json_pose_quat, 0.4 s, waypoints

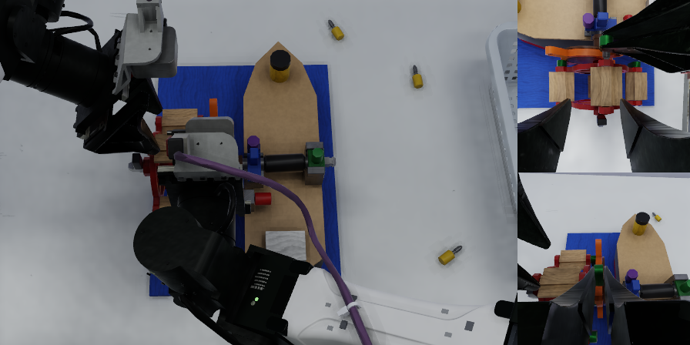R 306 56 191, 99 4 -12, 4 -100 2, 9. L 324 120 195, -3 -78 -63, -99 -4 10, 49. Camera 4 4 860, 37 0 -93, 2 -100 1
{"right": {"position": [0.306, 0.056, 0.191], "rotation": [0.004, -0.748, -0.022, -0.663], "gripper": 0.009}, "left": {"position": [0.324, 0.120, 0.195], "rotation": [0.331, 0.665, -0.609, 0.279], "gripper": 0.049}}

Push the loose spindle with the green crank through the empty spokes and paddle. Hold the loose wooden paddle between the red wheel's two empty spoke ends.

{"right": {"position": [0.309, 0.068, 0.192], "rotation": [0.009, -0.746, -0.016, -0.666], "gripper": 0.000}, "left": {"rotation": [0.332, 0.666, -0.609, 0.273], "gripper": 0.050}}
